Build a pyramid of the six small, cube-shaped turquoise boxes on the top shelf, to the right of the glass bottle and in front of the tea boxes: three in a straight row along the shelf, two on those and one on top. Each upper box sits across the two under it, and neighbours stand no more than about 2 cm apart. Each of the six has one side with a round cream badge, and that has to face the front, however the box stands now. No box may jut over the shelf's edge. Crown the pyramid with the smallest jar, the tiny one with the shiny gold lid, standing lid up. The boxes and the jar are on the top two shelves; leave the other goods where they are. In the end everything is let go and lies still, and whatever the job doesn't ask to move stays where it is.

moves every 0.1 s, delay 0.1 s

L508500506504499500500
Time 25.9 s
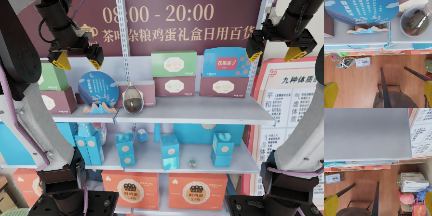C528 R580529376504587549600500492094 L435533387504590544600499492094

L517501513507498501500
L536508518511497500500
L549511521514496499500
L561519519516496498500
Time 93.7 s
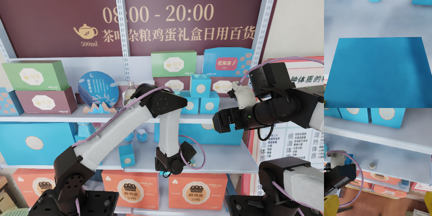C528 R553574361486565575598499520093 L503651396486564575599509511070

L523410456495533508490
L516411458492535510490
L507414466490537510490
L500417471488539511490
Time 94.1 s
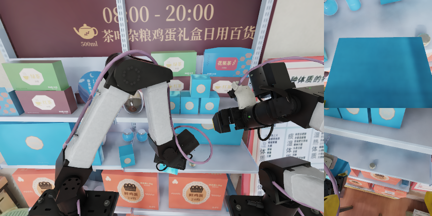C528 R553574361486565575598499520093 L506627379505572569596515478070

L501417479487542509490
L502417485487544506490
L502417491488545503490
L506415494489546500490
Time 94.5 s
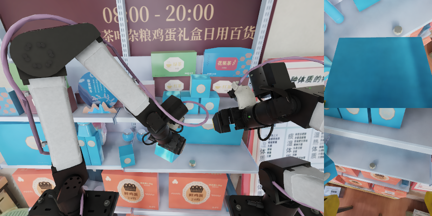C528 R553574361486565575598499520093 L505602374524582552582512444070

L509413500490548496490
L509412503491549493490
L510414514493549488490
L512416520494549485490
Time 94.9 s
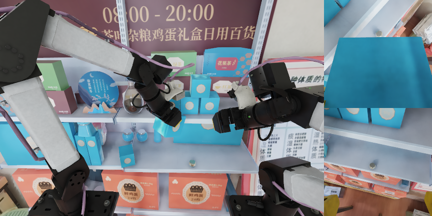C528 R553574361486565575598499520093 L505577380543586528557499418070

L515431531497546482490
L517440537500544480490
L518453542504539478490
L519460548508535476490
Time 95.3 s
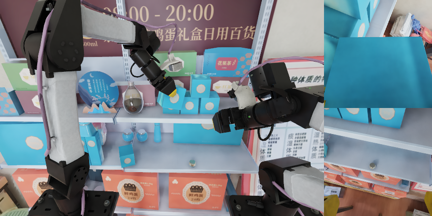C528 R553574361486565575598499520093 L508560397561579504525486404070

L520468546512529477490
L521472547516523477490
L524478534518517481490
L528481523518513484490
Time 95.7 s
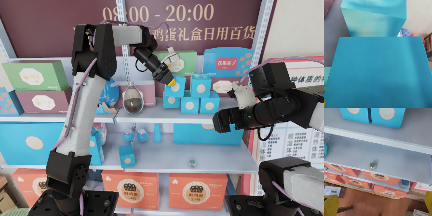C528 R553574361486565575598499520093 L513558417573568492501487401070

L524484507514509488490
L520487502511506491490
L517488498509506493490
L513486496508505495490
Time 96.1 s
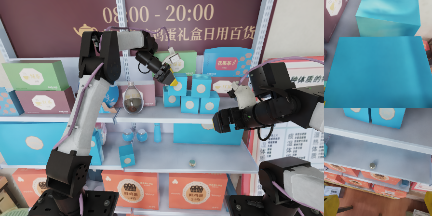C528 R553574361486565575598499520093 L516559421578562492496492400070

L510486496508504498490
L510486495507504498490
L510486495507504498490
L510486495507504498490
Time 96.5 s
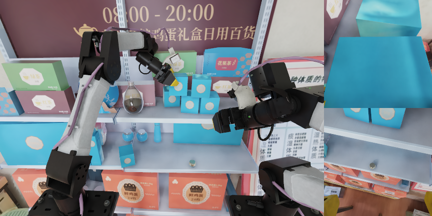C528 R553574361486565575598499520093 L517559421579561492495493400070

L508486496507503498490
L504486498506502498490
L499486500505501498490
L497486501504500499490
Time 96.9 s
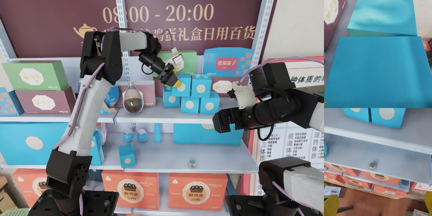C528 R553574361486565575598499520093 L520559420579560491492496400070

L498487501503500499490
L498489501
L499492501
L499495501
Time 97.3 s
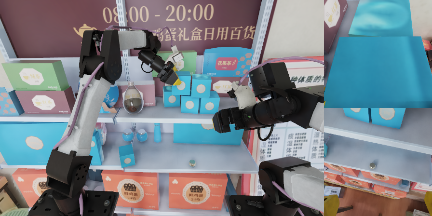C528 R553574361486565575598499520093 L520557420580560492491498400070

L500497500
hold
hold
hold
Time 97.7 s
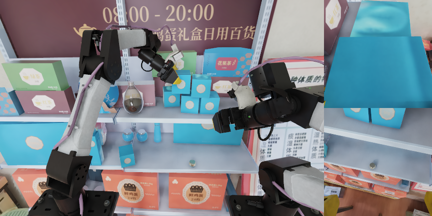C528 R553574361486565575598499520093 L520556420580560492491499400070

R496498505498501500494 L491491498
R492496509495501499494 L482483497500499499490
R482484523494502498500 L469472491501497499490
R476472534494503498500 L458465486502496499490
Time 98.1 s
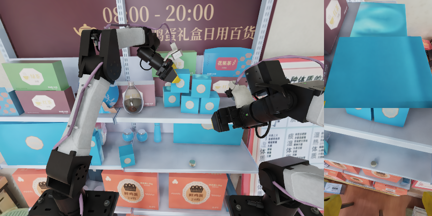C528 R550574362485569571598499521088 L517553419580560493491499400070

R467464546496504496500 L447467474502493499490
R463462552497506495500 L440475464501490499490
R460465553497506495500 L437490456498488499490
R461469553496507494500 L437498457499486499490
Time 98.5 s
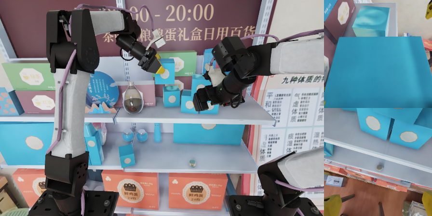C528 R537564377487576564597497524088 L499541410580560502501502400070

R462473552496508494500 L439506456499485499490
R460480551494508493500 L441511455498484499490
R461493552492508493500 L446514455498483498490
R462501553491509494500 L451516455498483498490
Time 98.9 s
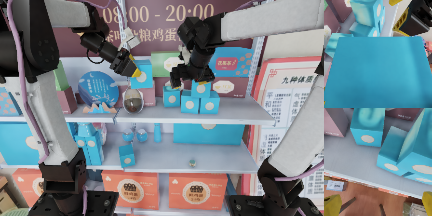C528 R520553399492578562598494520088 L477539394577561518520503402070

R467512557491509497500 L464519461498486497490
R471520560491510500500 L474520468497489497490
R482524555493508502500 L487520479496494496490
R490525549496507503500 L495518487494497496490
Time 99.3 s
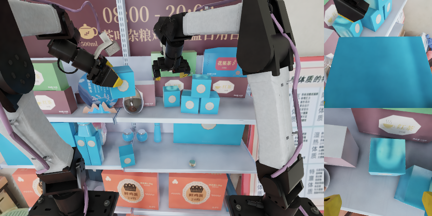C528 R505554422495580559599496514088 L464542381572561533537505407070

R503521534498504503500 L500514494494499496490
R508515527500502502500 L502511498495500495490
R508511515 L502510499495500496490
R506509510499500501500 L502509500496500496490
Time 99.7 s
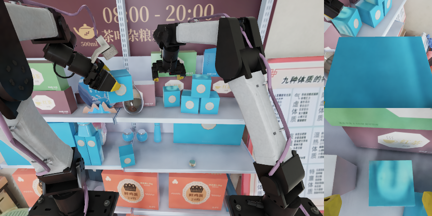C528 R505560433495581559600499509088 L463544379572561533539504408070

R503509505 L502508500496500496490
R502510502 L502508500496500496490
R501509502 L501507501496500496490
R501508502 L501504502498500497490
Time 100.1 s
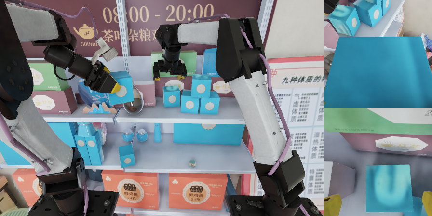C528 R506560435494580559600501509088 L463545378573560532539502408070

R502508502 L500503502
R502509502 L500503502
R502508501
R502506500
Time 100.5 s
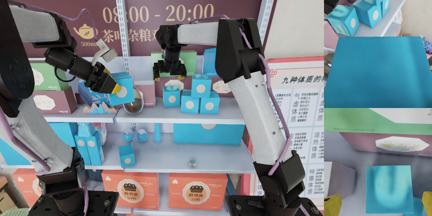C528 R506561435494581559600500509088 L463546378574559532539500408070

R501502500
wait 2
R505503500500501497500
R509506501500502495500
R510513504497501495500
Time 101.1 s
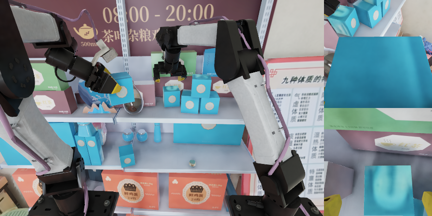C528 R507562436495581558600500510088 L463546379574559531539500408070

R511521506495500496500
R507526512494499499500
R502526514494497502500
R497526515497497503500
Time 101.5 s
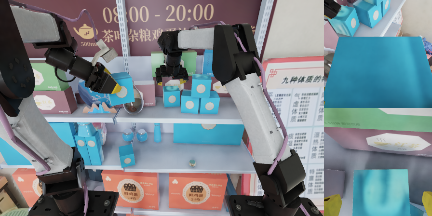C528 R509568439497584555600498509088 L463546379574559531539500408070

R495528513
R495523507499499501500
R496521503
R499516500
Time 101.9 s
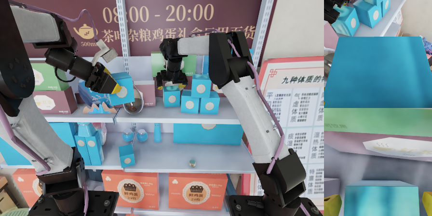C528 R509574443494584553599500511088 L463546379574559531539500408070

R499511499
R499507499
R499506499
R500507498
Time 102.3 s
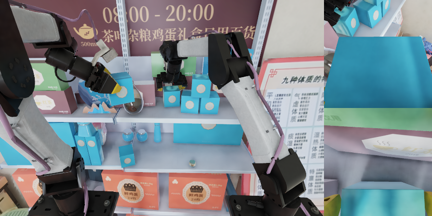C528 R509576443494584553599500511088 L463546379574559531539500408070

R500507498
R500505498
hold
R499500500500500499460
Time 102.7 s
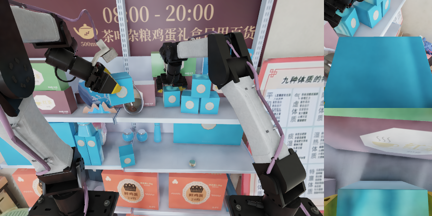C528 R509578443494585552599500511088 L463546379574559531539500408070

R499500499499500499460
R499500499499500499460
R500500499499500499460
R500500499499500499460
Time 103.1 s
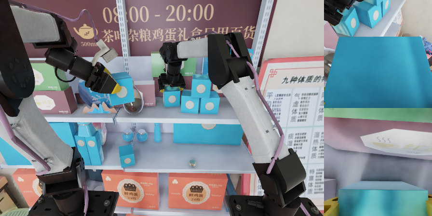C528 R509578443494585553599500511069 L463546379574559531539500408070

R500500499500500499460
hold
hold
hold
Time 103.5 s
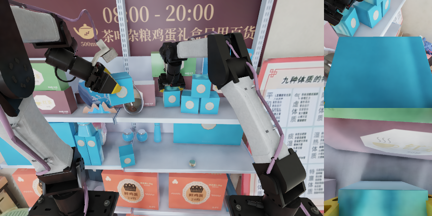C528 R509578443494585552599500511069 L463546379574559531539500408070

hold
hold
hold
hold
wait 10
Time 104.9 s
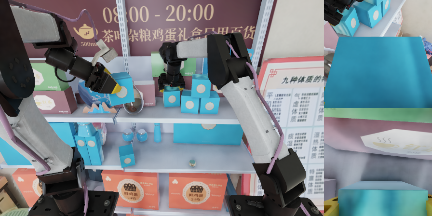C528 R509578443495585553599499511069 L463546379574559531539500408070

R497490494499502500490
R494479488499504500490
R491467477501510502490
R486456468504515505490
R483462465506516507490
R483469464507516508490
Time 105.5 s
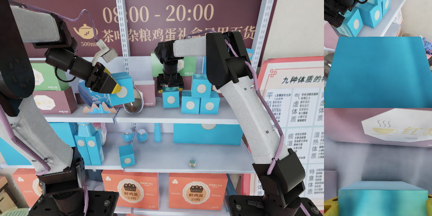C528 R507576436502586551600495503069 L463546379574559531539500408070

R490485477504512506490
R497498491503507504490
R498495502503504504490
R499489505504503505490
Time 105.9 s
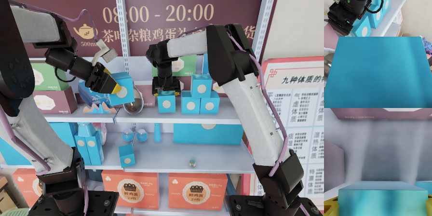C528 R504577426507587549600495496069 L463546379574559531539500408070

R498486506504503505490
R498486506504503505490
R498486506504503505490
R498486506504502505490
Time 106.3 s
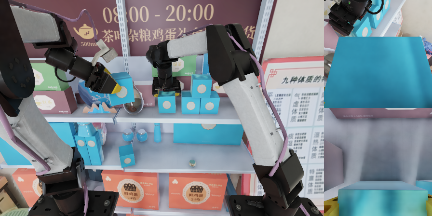C528 R504577426507587549600495495069 L463546379574559531539500408070

R498486506504502504490
R498487505504501504490
R497487504503501503490
R497488503503500503490
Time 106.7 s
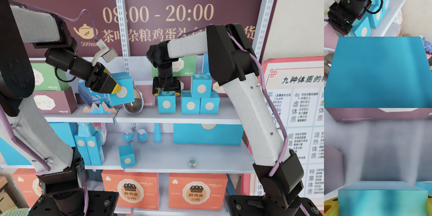C528 R504577427506586550600496493069 L463546379574559531539500408070

R497489502502500502490
R498490501
R498492501
R499495500
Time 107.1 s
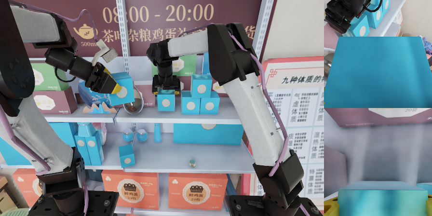C528 R504575428505585552600498493069 L463546379574559531539500408070

R499498499
hold
R500502498
R500502498
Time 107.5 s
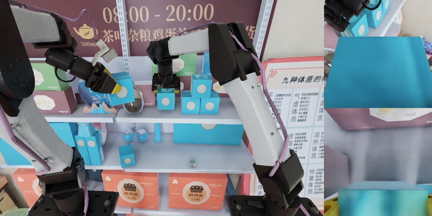C528 R503574428505585553600499493069 L463546379574559531539500408070

R500502498
R500502499
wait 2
R496504500501499501490
R494507501502500502490
R495513499501500501490
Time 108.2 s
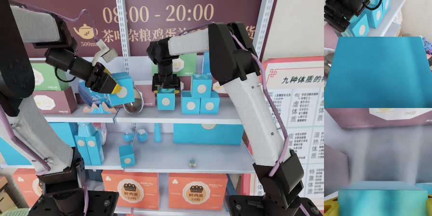C528 R503574428505585553600499493069 L463546379574559531539500408070

R498518496499500500490
R499516497
R499511498
R498507499
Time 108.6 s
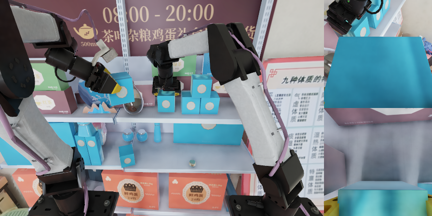C528 R504577428505585552600499492069 L463546379574559531539500408070

R498507499
R498507498
R499507498
R499506498500499499514
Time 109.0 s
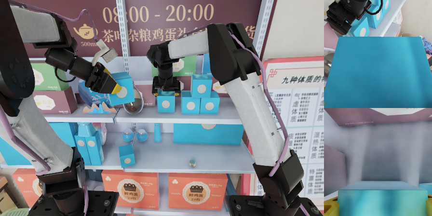C528 R504577428505585552600499492069 L463546379574559531539500408070

R498503499500499500514
R498502499500499500512
R499506498
R500507498
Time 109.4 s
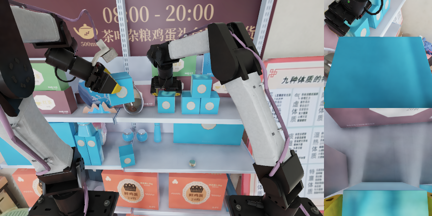C528 R503577428504584554600500492081 L463546379574559531539500408069

R500506498
R501499495498498494500
R503494492498496489500
R503494492499495484500
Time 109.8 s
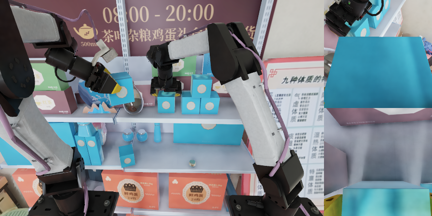C528 R503577427505585553600499493081 L463546379574559531539500408069

R503495495501494481500
R504498498501494479500
R505502499501494479500
R506506501501495478513
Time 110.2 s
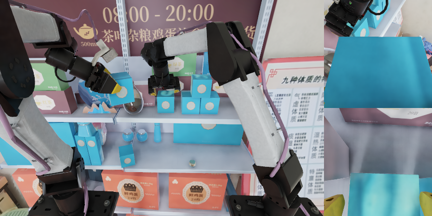C528 R501573425511583555599487500081 L463546379574559531539500408069

R508511501501495477513
R508514501501496477507
R507514501501496478500
R507515502501497481500
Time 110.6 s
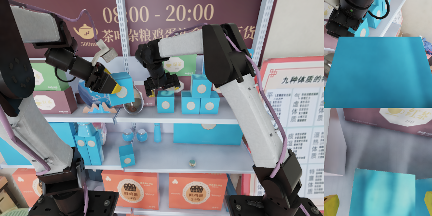C528 R501572424521579558596471505093 L463546379574559531539500408069

R507517503501498484500
R515513506501500489500
R522509508501501493500
R526508506500502495500
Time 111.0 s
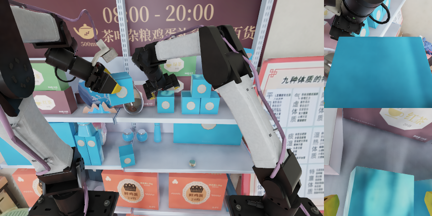C528 R501574423526575560592462508093 L463546379574559531539500408069

R527500506501502497500
R526494503502502498500
R524495500501502498500
R518496500
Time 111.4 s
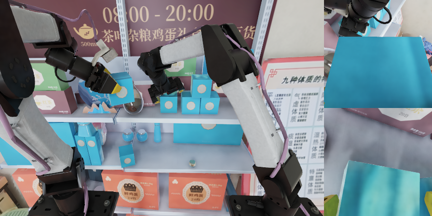C528 R507577423528576559591460508093 L463546379574559531539500408069

R512497502
R510498503
R509498503
R509498503
R509498503
R505491494499501497500
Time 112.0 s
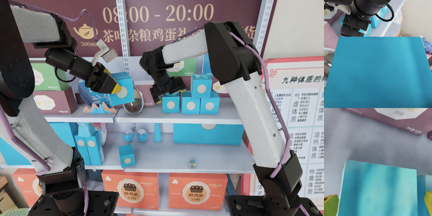C528 R509577423529575559591460508093 L463546379574559531539500408070

R501484484499501497500
R496471474500501498500
R491459467502501500500
R485453461505499506500
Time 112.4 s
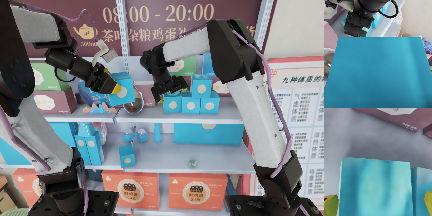C528 R510574419530576558590458508093 L463546379574559531539500408070

R483452457507497511500
R496461456507495515500 L508500507498504500490
R507473457506494518500 L516501514496507500490
R526490457505493519500 L531500527494513501490
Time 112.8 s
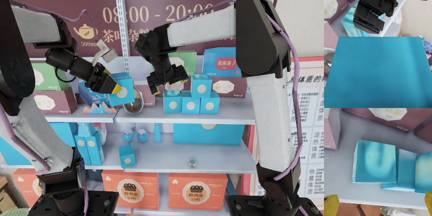C528 R508559405520574564593466510093 L464547379575560530538498408070

R539499458504492519500 L542498536494517501490
R550507457503491517500 L554497544495519501490
R551509457504490517500 L560500546495519501490
R547515455504489515500 L564503546496517501490
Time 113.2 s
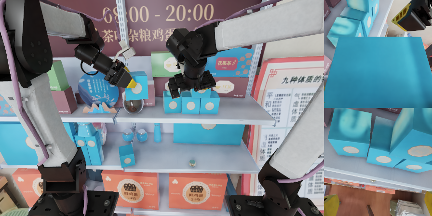C528 R527559388506574567597480513093 L478548391578562509519491402070

R545519453504488514500 L564504546497516501490
R538524456505489512500 L563506546499514500490
R533527457505490511500 L563507547501512499490
R518527466504491508500 L560506543505509497490
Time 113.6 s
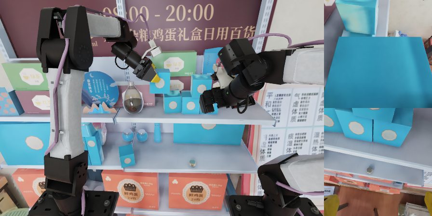C528 R548566370495570572599493514093 L500550408578563494500490400070

R509524474503491506500 L556504540508507496490
R498519484501492504500 L543503527509504496490
R495518490498493504500 L532504519508502496490
R492511495498494503500 L517507505504501498490
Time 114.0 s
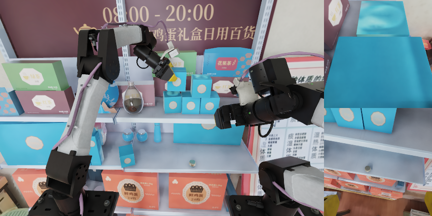C528 R555572362491564576599497515093 L516553420579561492492498400070

R493506498498495502500 L509509501501500499490
R492503500499496502500 L506509499
R493502500498496502500 L505501499
R494502500498497502500 L506494501503500498490
